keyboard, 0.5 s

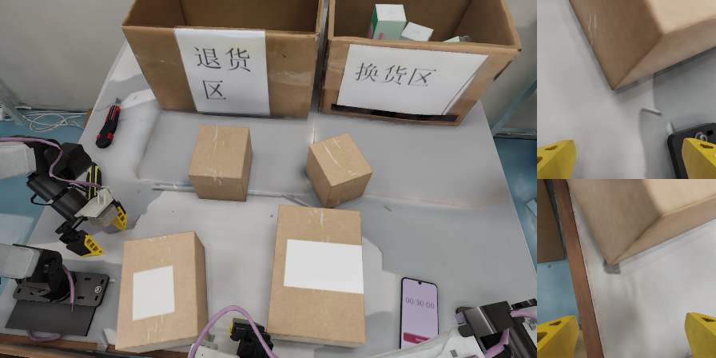R -93 666 33, -49 75 44, 29 -34 90, 69. L -371 668 251, 53 73 -43, -29 -31 -90, 68. Camera 739, -3 86 51, 100 3 0

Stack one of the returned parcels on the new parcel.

R> a1 x1
